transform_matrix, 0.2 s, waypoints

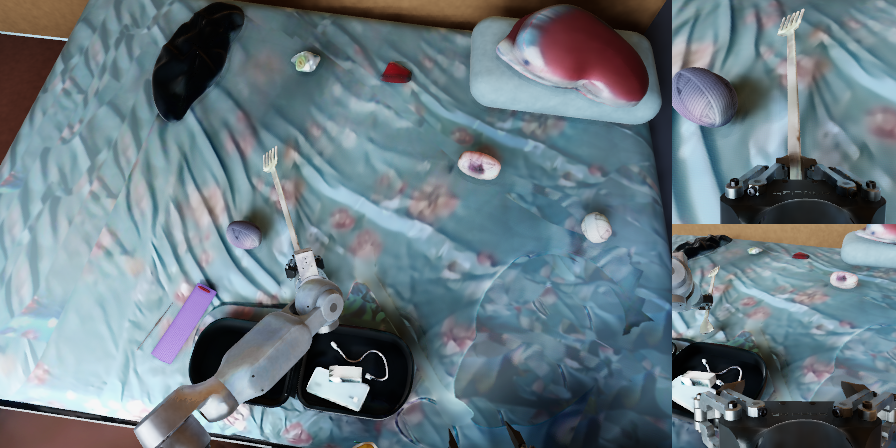R 292 -316 246, 77 24 -59, 28 -96 -3, 103. L 669 95 40, 64 31 -70, 43 -90 0, 13. Camera 141 -80 1251, 46 7 -89, 15 -99 0
right matrix: 0.572 0.278 0.772 0.292 0.140 -0.960 0.242 -0.316 0.808 -0.031 -0.588 0.246; gripper: 0.103
left matrix: 0.636 0.428 0.642 0.669 0.300 -0.904 0.306 0.095 0.711 -0.002 -0.703 0.040; gripper: 0.013

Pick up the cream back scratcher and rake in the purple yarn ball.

left matrix: 0.636 0.427 0.643 0.670 0.301 -0.904 0.303 0.094 0.710 0.001 -0.704 0.023; gripper: 0.000
